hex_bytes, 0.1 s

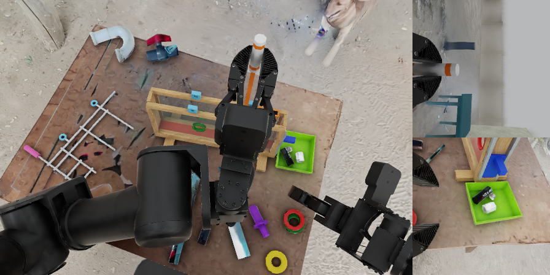R 223 786 188, -29 81 51, 83 48 -28, 53. L 81 463 339, 21 0 98, 98 0 -21, 18. Camera 845, 0 92 39, 100 0 0

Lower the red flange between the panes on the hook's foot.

7B380C7EC7447C677F6EF800800800800800800FFF
